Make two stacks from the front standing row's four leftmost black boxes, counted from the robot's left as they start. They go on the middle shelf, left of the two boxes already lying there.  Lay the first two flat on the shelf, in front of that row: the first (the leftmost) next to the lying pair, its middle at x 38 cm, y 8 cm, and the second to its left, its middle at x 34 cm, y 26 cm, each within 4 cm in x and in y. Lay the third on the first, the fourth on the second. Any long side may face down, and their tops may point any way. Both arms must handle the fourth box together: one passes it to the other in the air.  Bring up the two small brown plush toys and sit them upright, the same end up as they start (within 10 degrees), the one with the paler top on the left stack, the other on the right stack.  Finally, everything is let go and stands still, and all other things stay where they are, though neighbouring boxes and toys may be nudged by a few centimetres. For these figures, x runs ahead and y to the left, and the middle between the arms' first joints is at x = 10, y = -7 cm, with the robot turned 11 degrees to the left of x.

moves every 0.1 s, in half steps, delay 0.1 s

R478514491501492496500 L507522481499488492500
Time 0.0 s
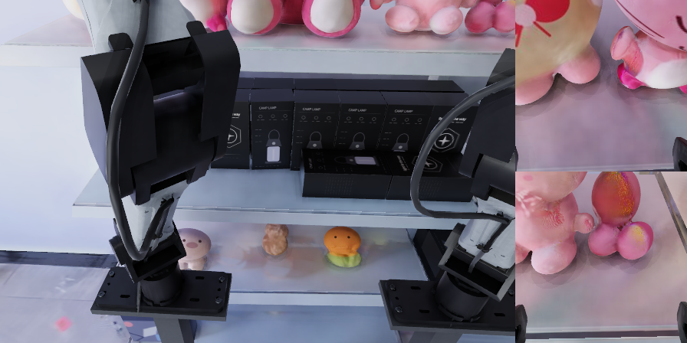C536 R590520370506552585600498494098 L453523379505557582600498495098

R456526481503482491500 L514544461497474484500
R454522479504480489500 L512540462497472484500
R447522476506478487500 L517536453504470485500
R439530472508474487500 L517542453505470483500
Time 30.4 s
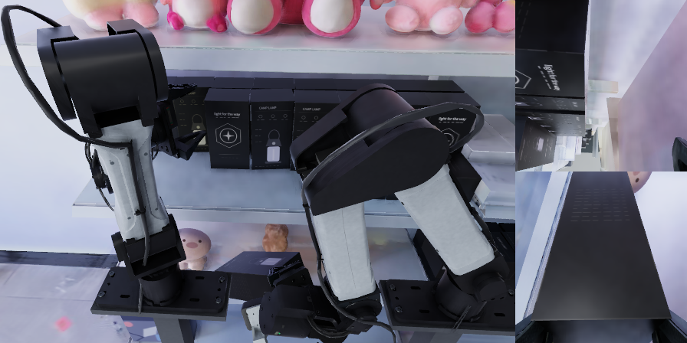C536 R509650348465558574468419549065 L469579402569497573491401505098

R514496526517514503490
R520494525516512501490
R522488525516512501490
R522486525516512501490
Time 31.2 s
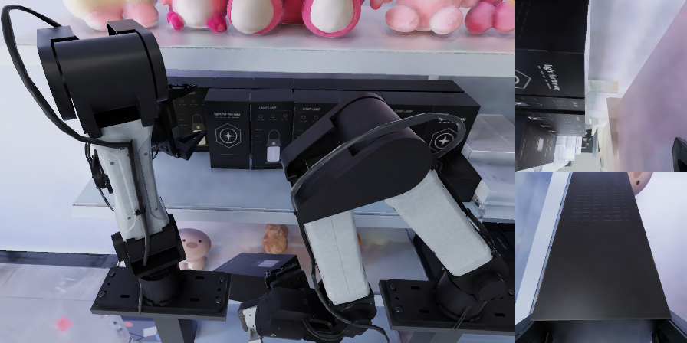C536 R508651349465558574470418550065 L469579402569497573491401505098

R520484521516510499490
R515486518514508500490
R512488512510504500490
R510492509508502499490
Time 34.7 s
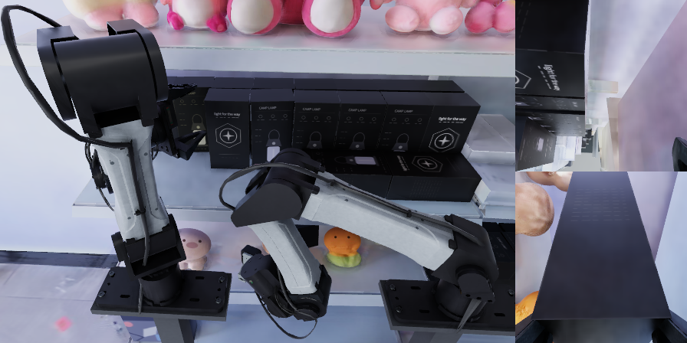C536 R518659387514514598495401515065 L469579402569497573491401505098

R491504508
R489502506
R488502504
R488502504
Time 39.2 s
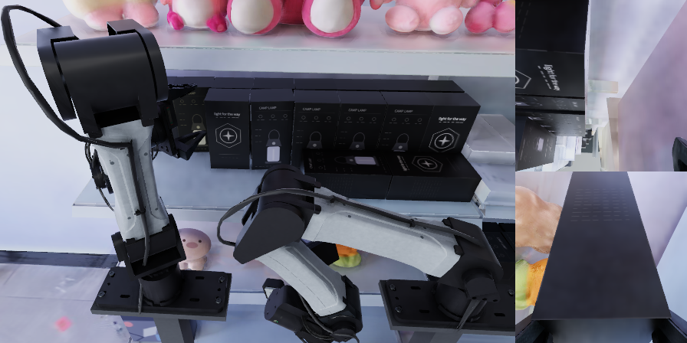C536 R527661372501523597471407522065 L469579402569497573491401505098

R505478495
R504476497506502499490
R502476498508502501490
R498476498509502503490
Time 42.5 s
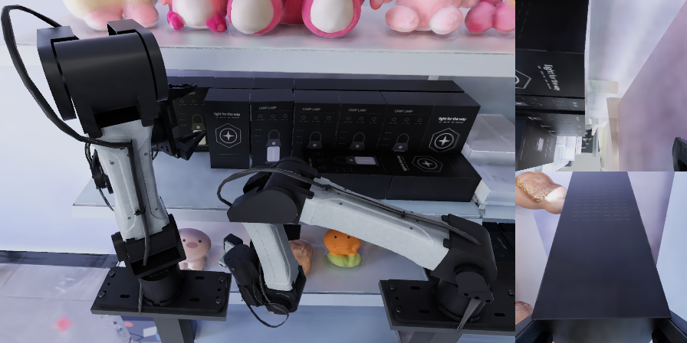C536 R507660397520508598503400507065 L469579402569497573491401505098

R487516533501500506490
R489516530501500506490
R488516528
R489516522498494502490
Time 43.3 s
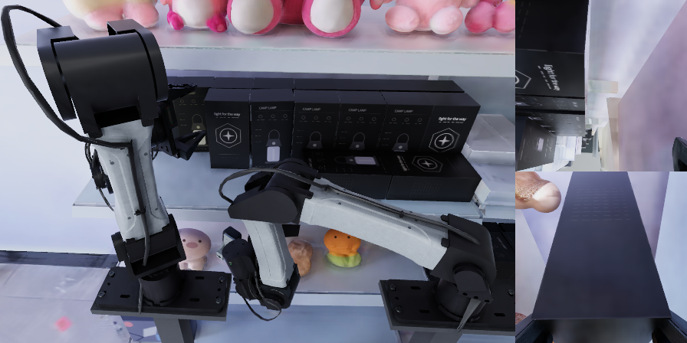C536 R507660400525505597506400504065 L469579402569497573491401505098

R486516514496490501490
R484512511496490503490
R483508505498490502490
R487504504498492502490
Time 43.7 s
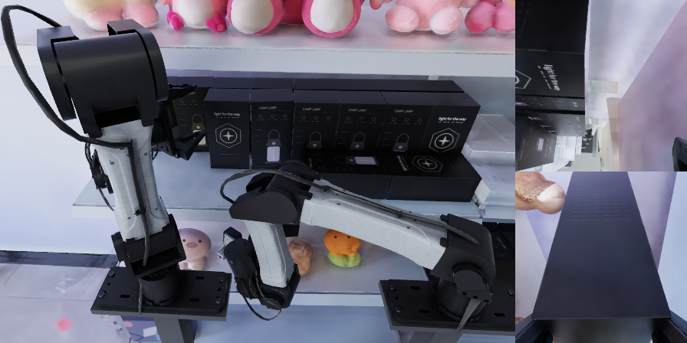C536 R507662401523506597507400505065 L469579402569497573491401505098

R492502501
hold
hold
hold
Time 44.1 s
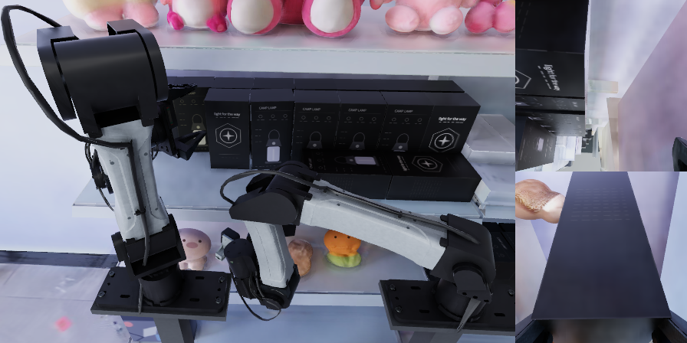C536 R505662401520507598507400506065 L469579402569497573491401505098

hold
R495504507505508503490
R488508512509514507490
R479514520511518508490
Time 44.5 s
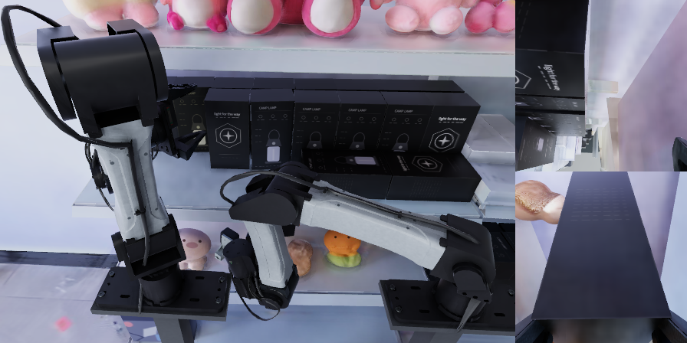C536 R503663403521506597510401504065 L469579402569497573491401505098

R481518521509518505490
R486518525509520505490
R488518526509520507490
R492518526507518505490
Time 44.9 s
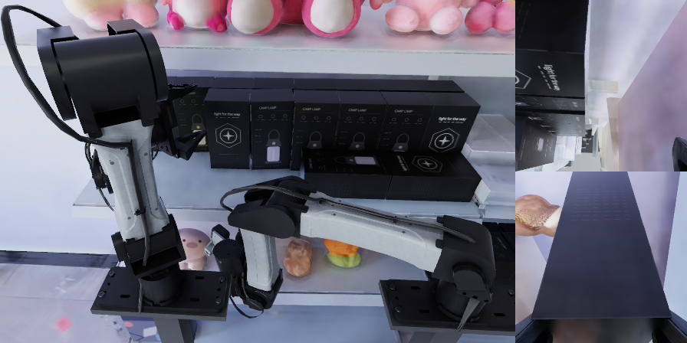C536 R498666407529502596516401497065 L469579402569497573491401505098

R494516523504514501490
R493512521502510500490
R494506515
R496504515
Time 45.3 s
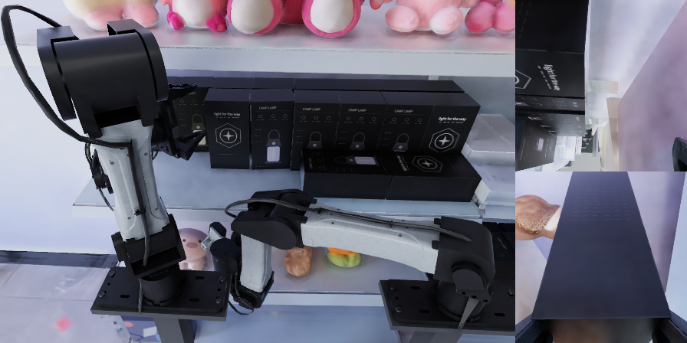C536 R498669410535500594517402494065 L469579402569497573491401505098

R497506517500500502490
R497508519
R495508519503498506490
R493510519503498508490
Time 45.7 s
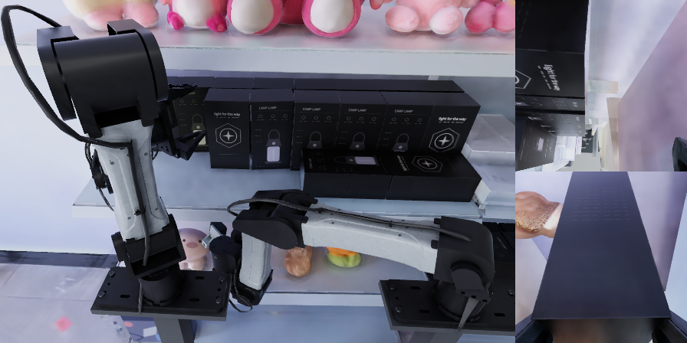C536 R498670412538500593516402494065 L469579402569497573491401505098

R490508516503496506490
R490502512503496504490
R489500508503494504490
R489498508500494502490
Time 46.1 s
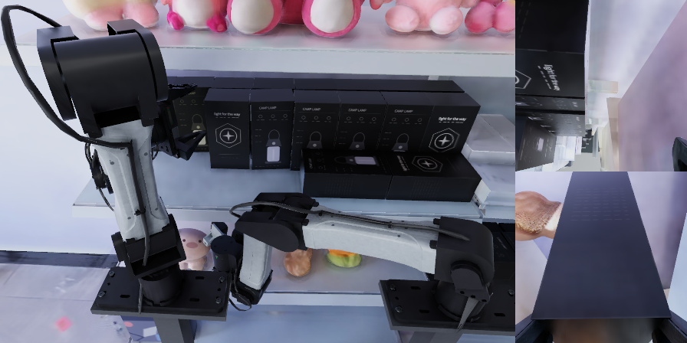C536 R499671413539500592518402492065 L469579402569497573491401505098

R489498506500494500490
R489498506500494502490
R489496506503494504490
R491496506503496504490
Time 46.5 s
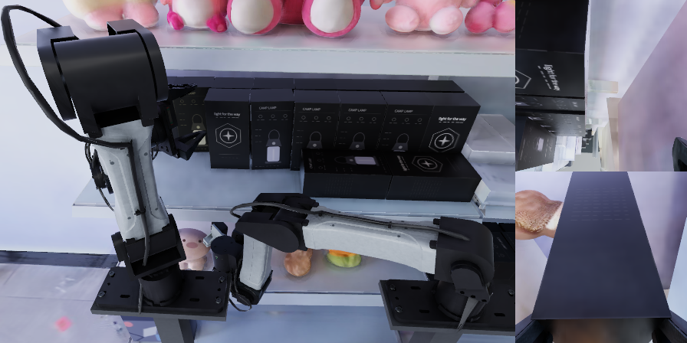C536 R499671413538500592518402493065 L469579402569497573491401505098

R493498505
R496502503
hold
hold
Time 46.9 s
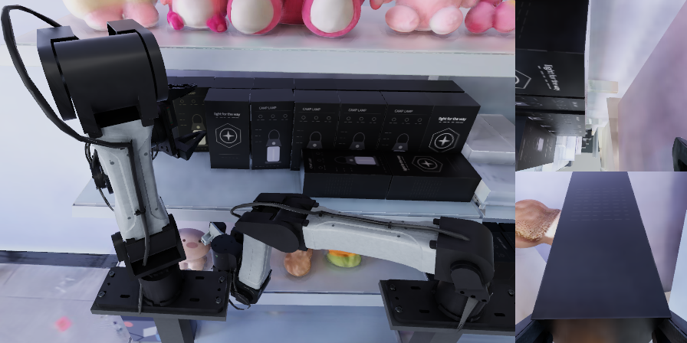C536 R497670414537500593519402492065 L469579402569497573491401505098

hold
hold
hold
hold
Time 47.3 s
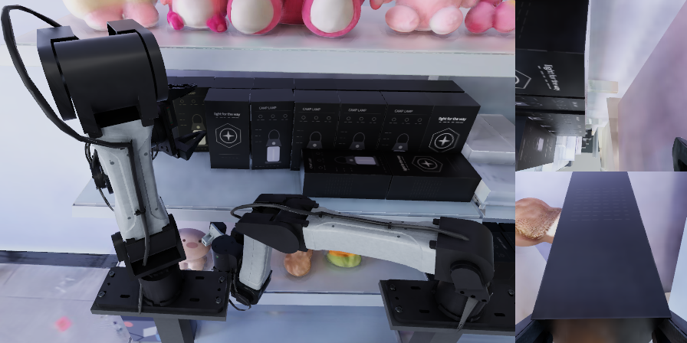C536 R497671414537500593518402493065 L469579402569497573491401505098

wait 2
R502508500501500504490
R502518502501500506490
R502526502499500506490
R504530501
R504530501502502510490
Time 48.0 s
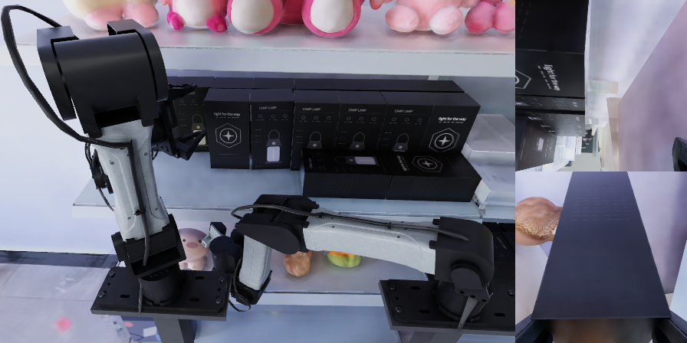C536 R497673415537501593518402494065 L469579402569497573491401505098

R506534501502502510490
R502524486499498504490
R501516467496492501490
R500508462491488497490
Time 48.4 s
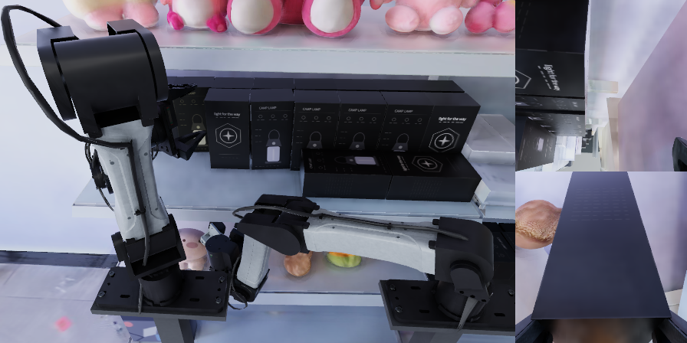C536 R497674416537501593525404491065 L469579402569497573491401505098

R497500458487486492490
R487494458487484494490
R483492456488480498490
R477492445486472498490
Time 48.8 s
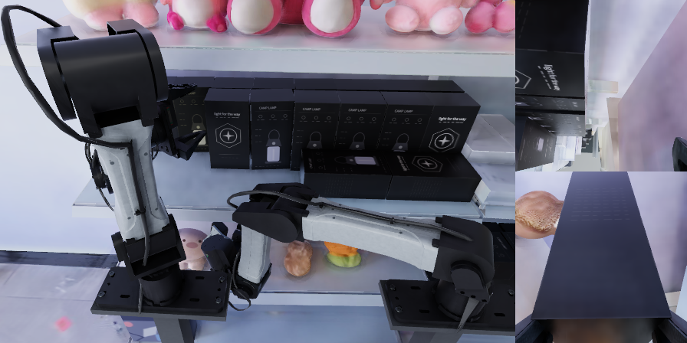C536 R498673412535505593521402497065 L469579402569497573491401505098

R470488438483466497490
R464486431481462497490
R464486429481460497490
R468486428481460497490
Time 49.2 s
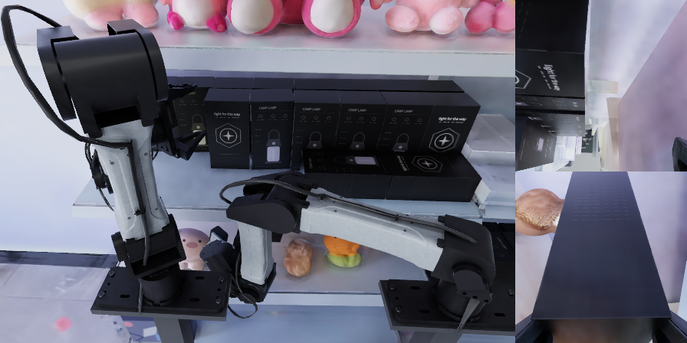C536 R497670404523510597519402506065 L469579402569497573491401505098

R474486429481460497490
R480486428481462497490
R484488428483462495490
R488488427483462493490
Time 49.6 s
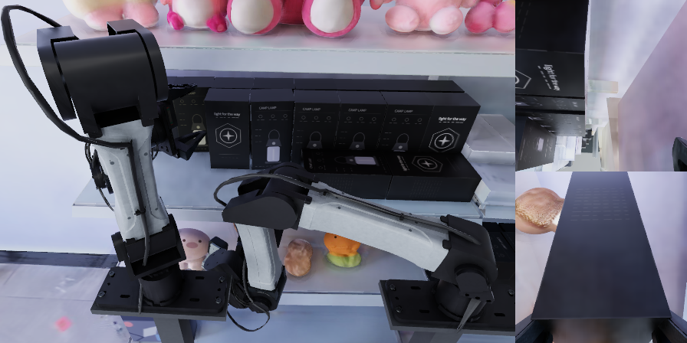C536 R496667395508517598518403515065 L469579402569497573491401505098

R494490426484462490490
R500488427484464488490
R505490428486464486490
R510490427486466486490
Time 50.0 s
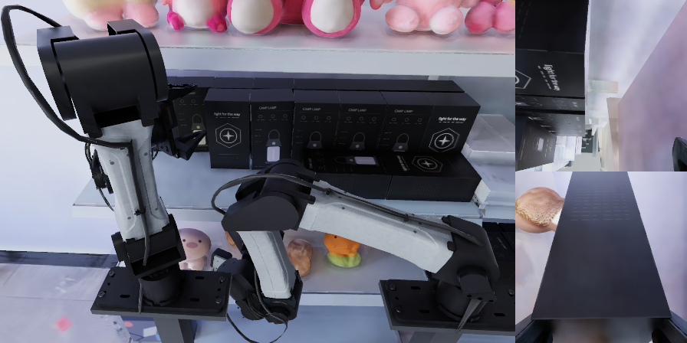C536 R497665386494522597514404523065 L469579402569497573491401505098

R516490426488466486490
R528480451491476485490
R537470478494488487490
R539462492496494488490
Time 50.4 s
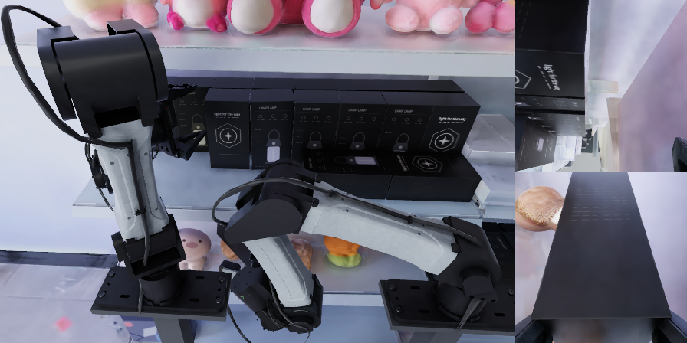C536 R501663379482527595509405529065 L469579402569497573491401505098

R539454494498498490490
R530456495499496494490
R516458499498496498490
R510462500
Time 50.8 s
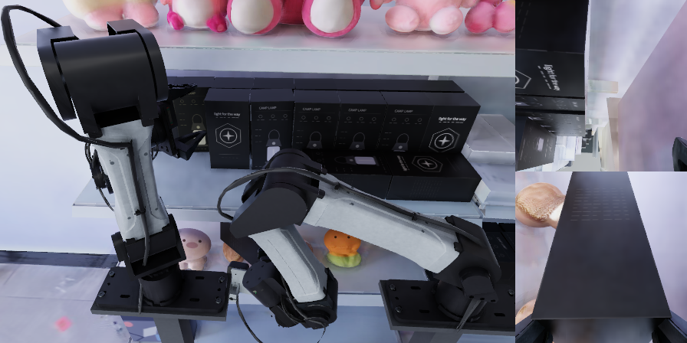C536 R504661377478532592504406534065 L469579402569497573491401505098

R507466503
R507468503504504501490
R509470503506506501490
R509468503506506501490
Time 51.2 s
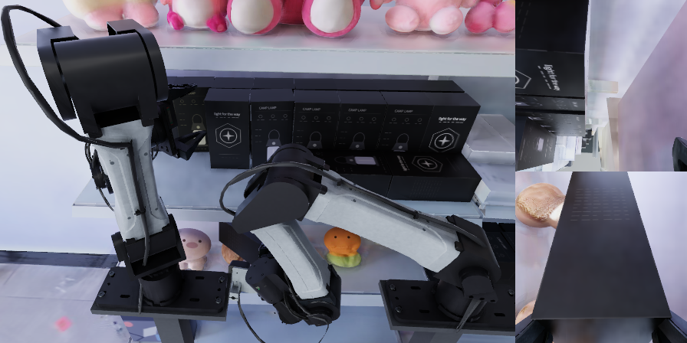C536 R504660377476534591503407535065 L469579402569497573491401505098

R509468503506506501490
R509472505506506501490
R507478505506506501490
R509486505506506499490
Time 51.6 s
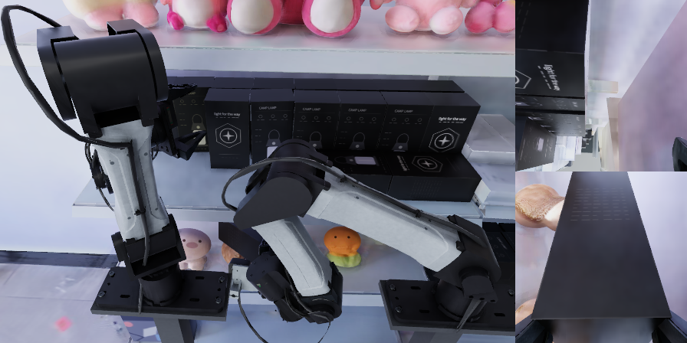C536 R504658377476533591503406535065 L469579402569497573491401505098

R509490503504506499490
R507494503504506501490
R502496502
hold
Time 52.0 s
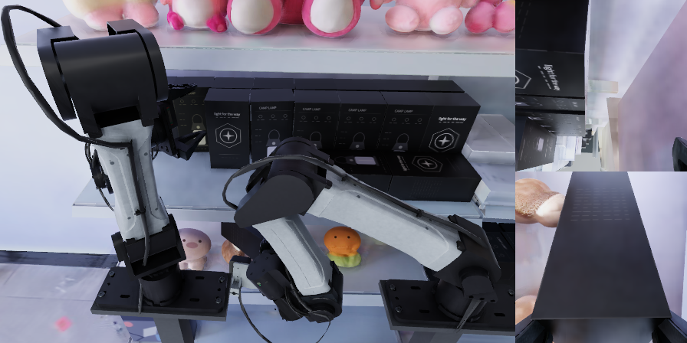C536 R505656378479531593504406533065 L469579402569497573491401505098

hold
hold
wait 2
R508494474494498499490 L498482525504488501500
R520488450491496495490 L498466549509476503500
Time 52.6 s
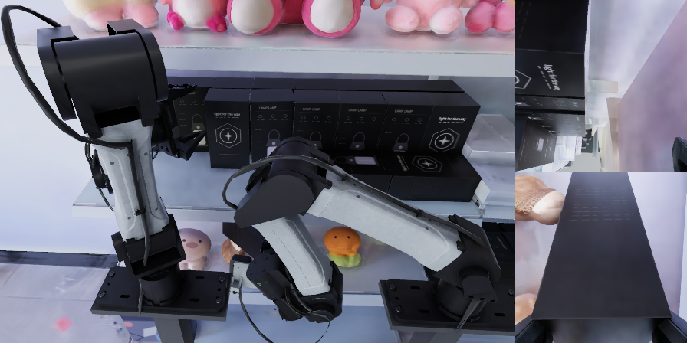C536 R506656377480532593503406533065 L469579402568498573490401506098

R520484448491496497490 L494460552513474504500
R519486442488490500490 L497460557511468504500
R524494437483488495490 L508474560504466501500
R532494426480484487490 L519480556500462502500
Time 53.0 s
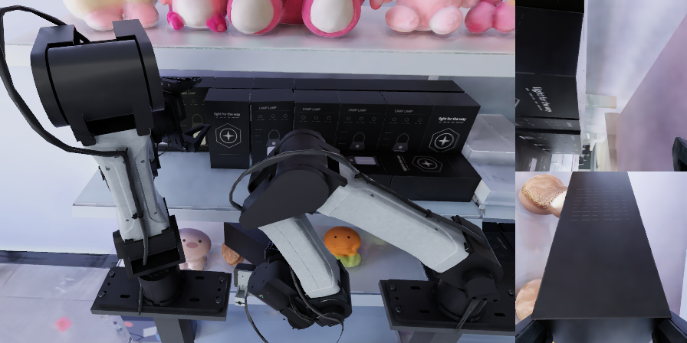C536 R509654368478539589496408539065 L473578409561499579489401507098

R526492423478482487490 L517482552499458504500
R518480426479484493490 L511484543499456506500
R517472432481486493490 L508484537499454506500
R518466438483488495490 L503486530499454506500
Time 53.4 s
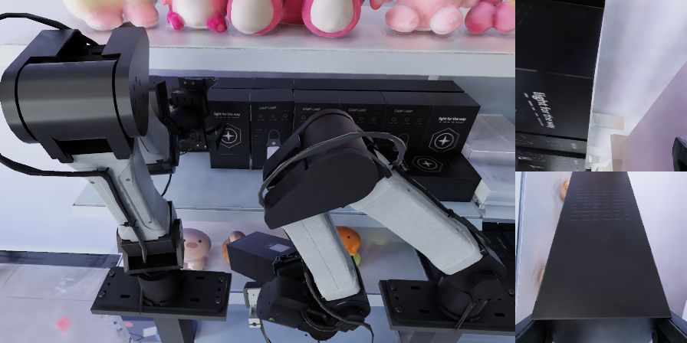C536 R513651356473551582481414547065 L480581413549506587490401513098

R521464444485488494490 L500486524499452506500
R522460450487490494490 L493486517499450506500
R525460453487490492490 L490486512499450504500
R525454455489488492490 L485482505501450504500
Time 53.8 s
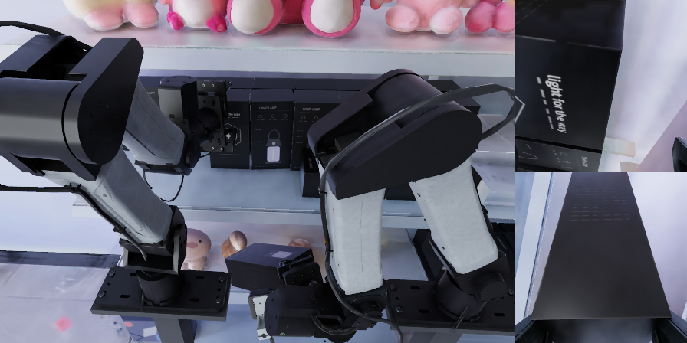C536 R515643347470558576474419552065 L485584413533513593493402517098

R525450455489488492490 L482482499500450502500
R528446459488486490490 L478480491502448502500
R530446461490488491490 L476478488502448502500
R520442462489486496490 L471476484505448503500
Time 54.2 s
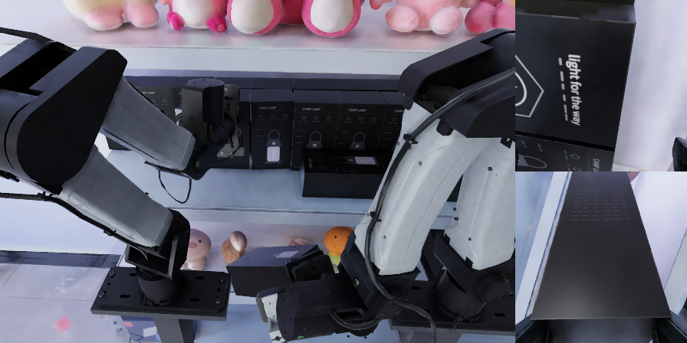C536 R518632340467564569467423555065 L486586411515518597495402519098

R510440462489488498490 L469472483507450503500
R499452468492490499490 L472468488508458501500
R503448469491488497490 L471492495501462506500
R513440469491486495490 L474518502494468513500
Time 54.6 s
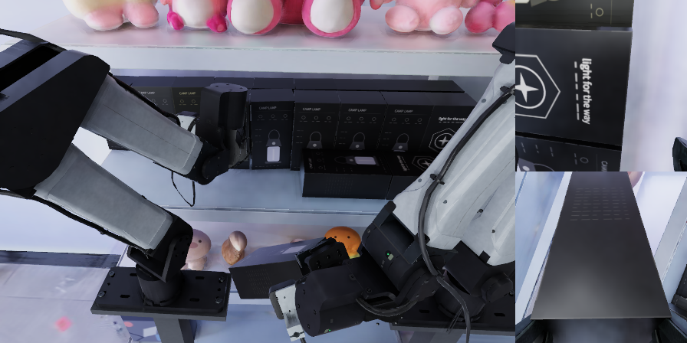C536 R520623336464567564463426556065 L484586407497518598497402518098

R512452476493488497490 L483518505494476511500
R511448480495486497490 L488504504499484504500
R516438483499482492490 L495484505504490497500
R516442485501484494490 L499482506503494495500
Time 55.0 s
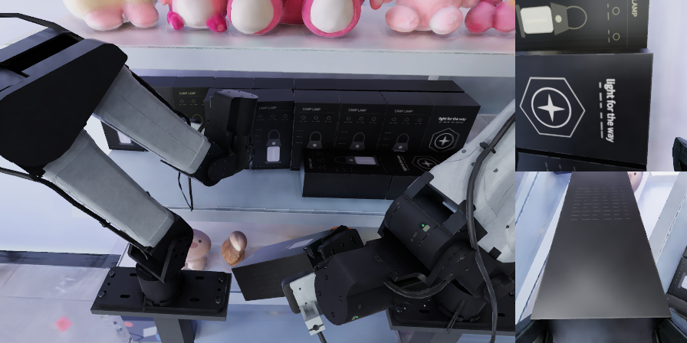C536 R525614334462570560457429556065 L482590407487522597502403523098

R505434495506484499490 L501482506503496495500
R501426504512486502490 L503482506505496495500
R505412515517488505490 L503484504506496497500
R498424514517490505490 L500492502
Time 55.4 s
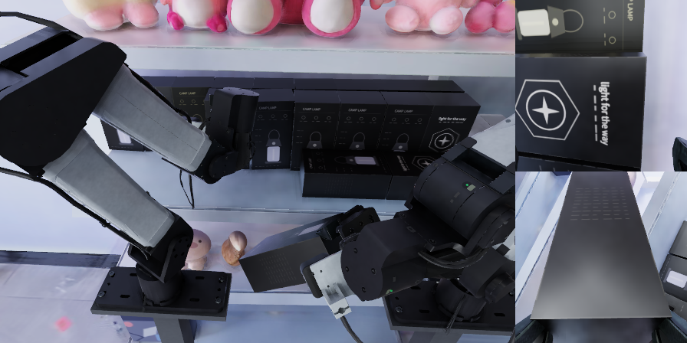C536 R528604335457569558456428553065 L482589407486521597501402522098

R498420525521494507490 L500494502
R504418534523498506490
R509410543526502508490
R504420540524504508490
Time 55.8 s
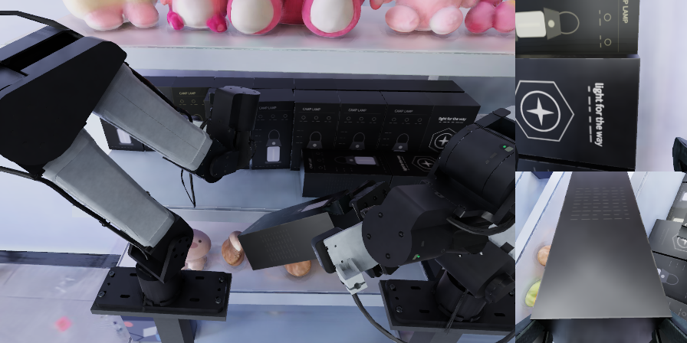C536 R529594338452563561460422549065 L482588408485520597500402521098

R511422545526506508490
R520422549527510506490
R529414556529512505490
R520424547527510504490
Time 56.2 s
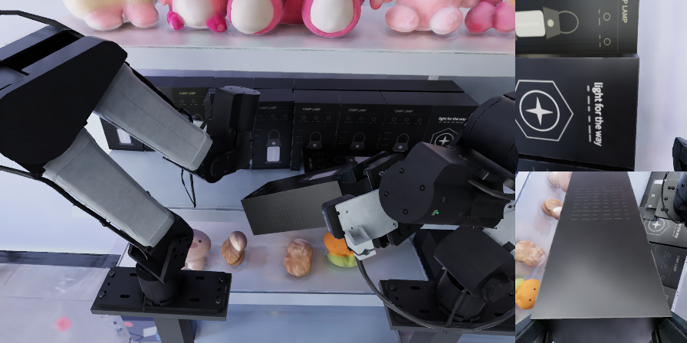C536 R533584344450554568469416544065 L482588408485520597500402520098

R528426548527512504490
R541430550527514502490
R549426555527518502490
R540434546524516500490
